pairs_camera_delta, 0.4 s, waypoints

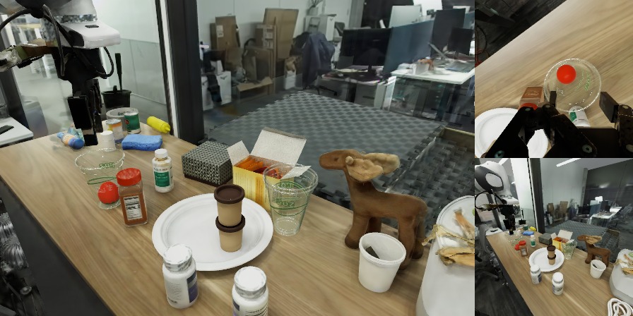R -278 -44 629, 0 89 45, -21 -44 87, 57. Camera 392, -1 -90 -44

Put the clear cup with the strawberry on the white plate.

position x=+2 y=+49 z=+23 rotation rx=-0.7 ry=+0.7 rz=-0.4 grip=+1
